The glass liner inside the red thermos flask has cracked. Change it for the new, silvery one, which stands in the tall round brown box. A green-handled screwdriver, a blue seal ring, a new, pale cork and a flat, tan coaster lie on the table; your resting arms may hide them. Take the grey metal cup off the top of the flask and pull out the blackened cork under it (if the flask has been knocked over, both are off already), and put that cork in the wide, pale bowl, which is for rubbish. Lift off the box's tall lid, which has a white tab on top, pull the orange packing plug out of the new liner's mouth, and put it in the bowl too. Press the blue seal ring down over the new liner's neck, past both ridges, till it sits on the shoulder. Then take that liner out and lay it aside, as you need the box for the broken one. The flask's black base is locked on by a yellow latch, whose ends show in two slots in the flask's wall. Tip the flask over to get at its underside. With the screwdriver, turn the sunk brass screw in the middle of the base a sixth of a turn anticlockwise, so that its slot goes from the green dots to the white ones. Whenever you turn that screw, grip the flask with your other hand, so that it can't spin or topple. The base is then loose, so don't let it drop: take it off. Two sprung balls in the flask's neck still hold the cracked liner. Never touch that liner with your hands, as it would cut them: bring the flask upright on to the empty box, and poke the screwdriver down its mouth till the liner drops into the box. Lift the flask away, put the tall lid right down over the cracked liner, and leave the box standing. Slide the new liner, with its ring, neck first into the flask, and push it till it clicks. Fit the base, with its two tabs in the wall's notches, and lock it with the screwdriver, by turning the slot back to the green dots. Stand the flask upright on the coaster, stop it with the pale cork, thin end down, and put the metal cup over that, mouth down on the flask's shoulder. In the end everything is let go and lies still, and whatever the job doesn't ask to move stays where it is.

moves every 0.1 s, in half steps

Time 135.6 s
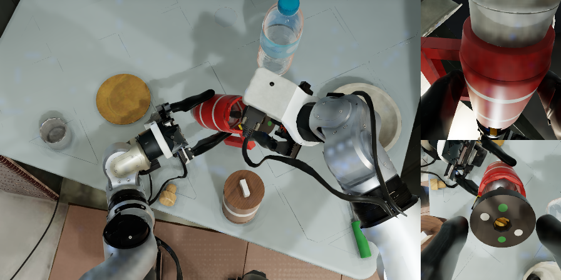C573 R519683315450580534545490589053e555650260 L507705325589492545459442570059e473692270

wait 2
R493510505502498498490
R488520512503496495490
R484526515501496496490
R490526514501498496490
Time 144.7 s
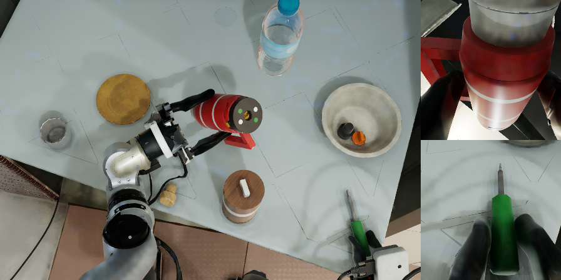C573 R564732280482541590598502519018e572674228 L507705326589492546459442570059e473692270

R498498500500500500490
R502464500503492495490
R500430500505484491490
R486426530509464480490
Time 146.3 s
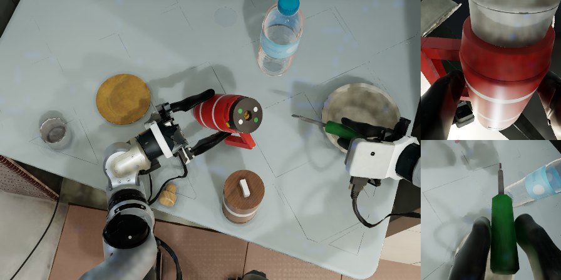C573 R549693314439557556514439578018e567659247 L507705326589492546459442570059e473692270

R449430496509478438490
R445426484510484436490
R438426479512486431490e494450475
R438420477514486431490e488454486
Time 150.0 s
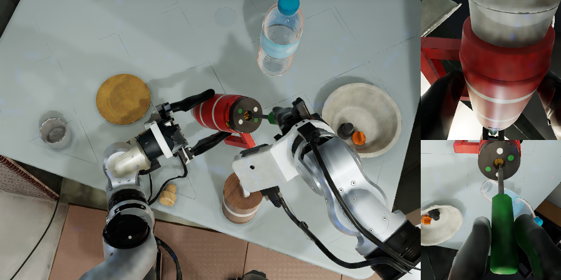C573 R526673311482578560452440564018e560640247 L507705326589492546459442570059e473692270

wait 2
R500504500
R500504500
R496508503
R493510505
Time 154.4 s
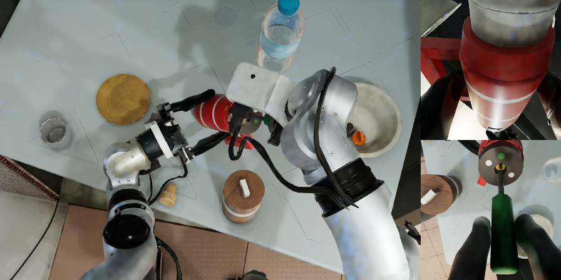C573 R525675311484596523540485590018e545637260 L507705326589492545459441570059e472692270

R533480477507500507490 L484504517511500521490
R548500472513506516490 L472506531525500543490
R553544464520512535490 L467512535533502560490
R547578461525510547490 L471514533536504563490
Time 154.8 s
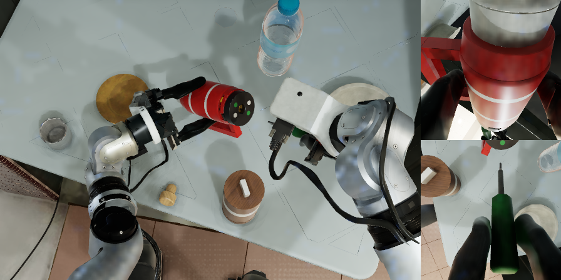C573 R536679305473591532550485585018e557641250 L501705332588506547474424559059e467691273

R542594459530514550490 L469514533538504561490
R531582465536514549490 L467514533538502561490
R528572471539522543490 L464514530538502561490
R529566475538528539490 L460512530538500561490
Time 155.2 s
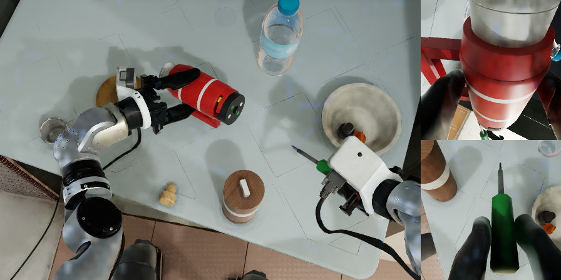C573 R547697297457574552568489573018e570653231 L496707337584527548506409540059e460688276

R529566475535538533490 L451502536542498560490
R535566474533544529490 L449498536544498560490
R535562474530552526490 L449496534544496560490
R540562474528558522490 L444496531544496560490
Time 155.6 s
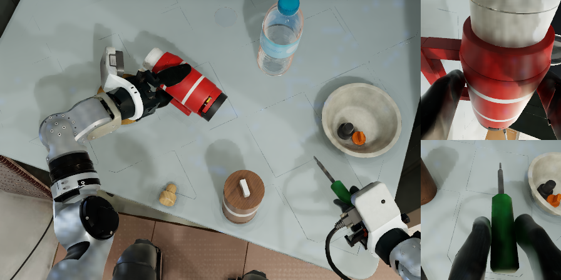C573 R554711292465558574587491548018e571657223 L489709341572543555540410518059e458687277

R544562471523562521490 L442492529546496560490
R548562468523566519490 L443488525548498559490
R546562473521562517490 L441484523550498559490
R549562474519558515490 L440478519552498559490
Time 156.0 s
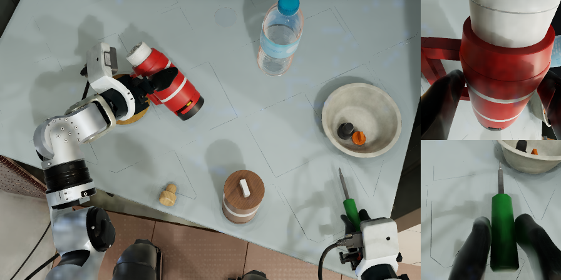C573 R560724287489546588599498514018e572664227 L480711343557551564569428497059e455691274

R539552488514540510490 L442474515553498559490
R530542495509526505490 L443472511553498559490
R520526501504514499490 L443468509555500558490
R514520496500508500490 L442464507555500556490
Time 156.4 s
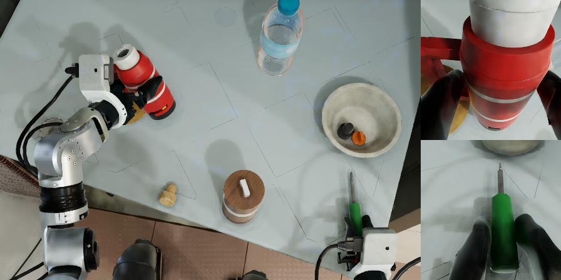C573 R564731287499542591600501501018e571673232 L472711343541551575589459479059e450697268

R509510495 L444464506555500556490
R505508491 L446464506555500554490
R501504492 L457472507547500541490
R500504490 L465480507539498530490
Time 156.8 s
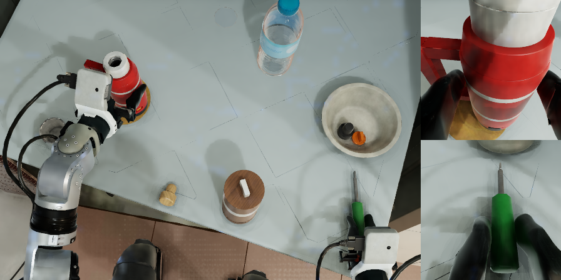C573 R565732288500541591600500500018e571674233 L465712342531544584595491470059e443700262

R500504490 L477482510527498516490
R500504490 L477480512522494509490
R501502494 L477476512515494504490
R501502496 L477478510512492502490
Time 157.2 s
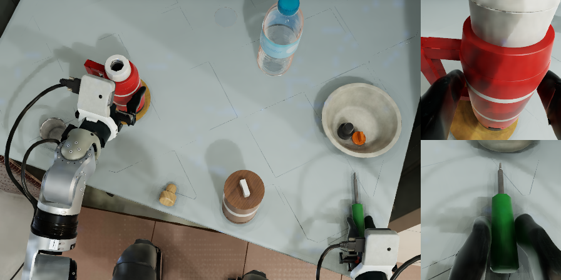C573 R565732287501541591600501499018e571674233 L465713342531540586595497468059e442701260

R501502496 L479476509512492500490
L479474509512492500490
L479474509512492500490
L477474510512492502490
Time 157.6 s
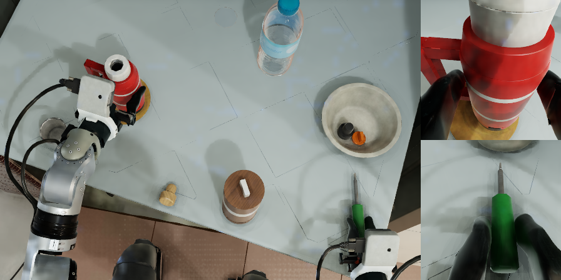C573 R565732287501542591600501499018e571674232 L464713342530539587595497468059e442701260

L481476507510494500490
L489482506506496501490
L492490503
L496496501
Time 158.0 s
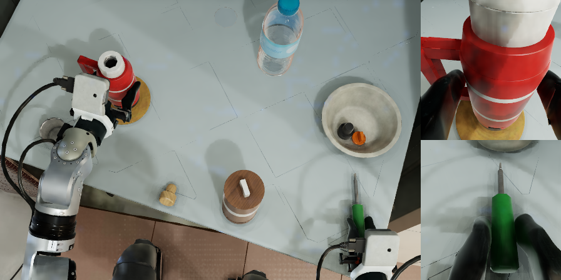C573 R565732287501542591600501499018e571674232 L463710343528536589595498470059e442701260

hold
hold
hold
hold
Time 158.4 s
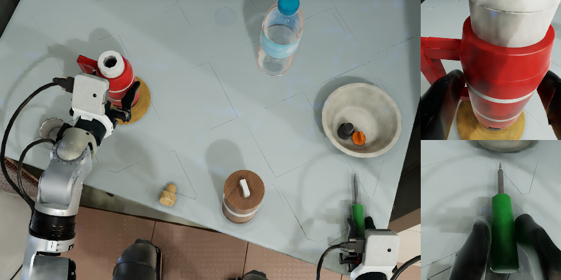C573 R565732287501542591600501499018e571674232 L462710343528536589596498470059e442701260

hold
hold
R500500500500500500527
R500500500500500498527
R500498500502500500519
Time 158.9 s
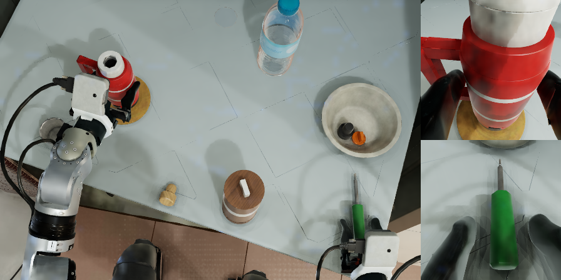C573 R565733286501543590600500498042e571674232 L462710343528536589596498470059e442701260

R498496502
R498496502
R498498502
R498498502
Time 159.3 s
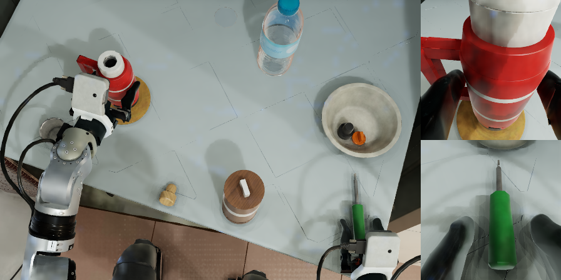C573 R565733286502542591600501498043e571673232 L462710343528536589596499470059e442701260

R498470488 L496514503
R498444472 L491528505
R492444471 L490530503
R484464476 L496528499
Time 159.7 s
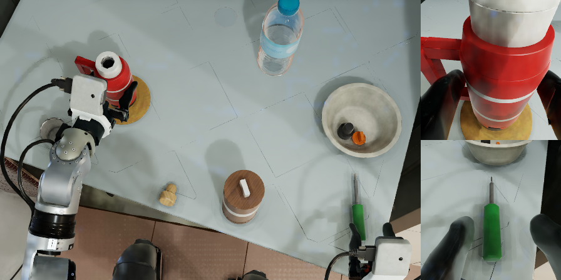C573 R566724283503541591600500497043e572667227 L461713344527536589596499471059e442701260

R484486488 L502518498
R491496493 L504512497
R492502499 L504510497
R496500499 L504510497
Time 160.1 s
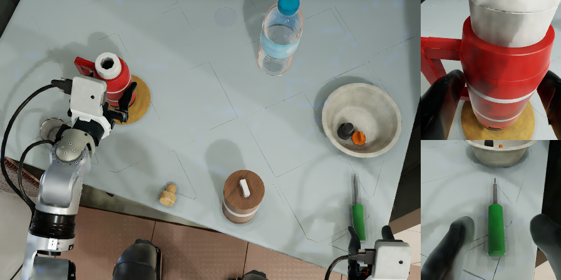C573 R566723282502541591600500497043e572665226 L461714344527536589596499471059e442701259

R496502499 L504508497
R496500501 L504508497
L504506497
L502506498
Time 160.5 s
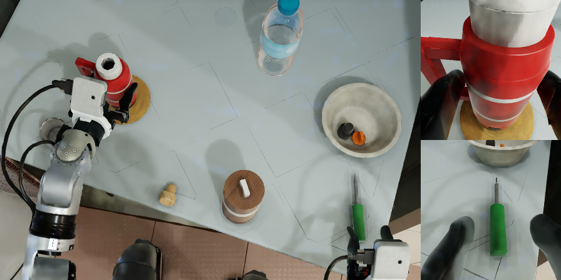C573 R565723282502542591600500498043e572665226 L461714344527536589596499471059e442701259

L502506498
L502504498
L502504498
L500504498
L502504498
L502504498
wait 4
L500502500500500500514
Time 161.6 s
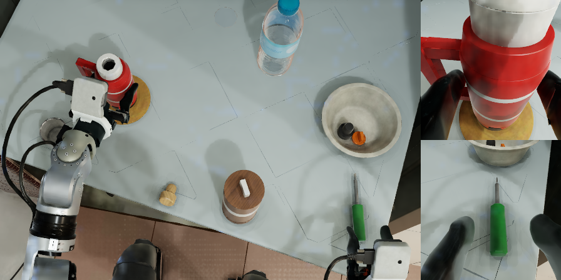C573 R565723282502542591600501498043e572665226 L461714344528536589596499471060e442702259

L500502500500500500512
L500502500500500500509
L496500501
L496500501
L496500501
hold
L481482454
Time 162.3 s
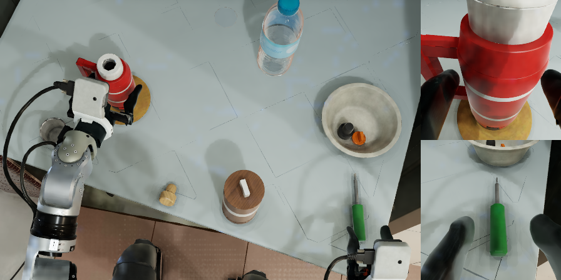C573 R565723282502542591600500498043e572665226 L461715343528536589596499471069e441702257

L467464406
L478452396503510510500
L497448415507522517500
L513470439507534531496
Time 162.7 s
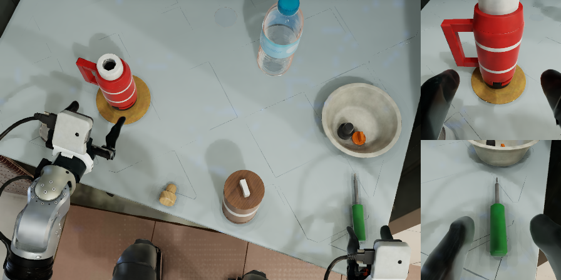C573 R565723282502542591600500498043e572665226 L456709327530538588593508465069e433703246

L523488450506542540500
L530502461507546547493
L529508467508548551495
L530510469508548553494
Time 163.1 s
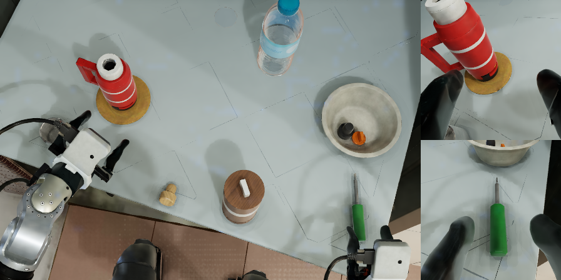C573 R565723282502542591600500498043e572665226 L461709320542545579573535441061e424696245

L530512469508548555500
L530512471510550555494
L526512474510550553495
L524514472508550551493
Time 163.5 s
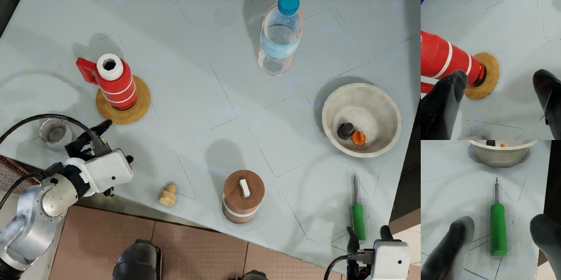C573 R565723282502542591600500498043e572665226 L466711315548556567536557426054e419687248

L524512472508550551495
L520512473510552551494
L518514473510554549500
L518516473510554549500
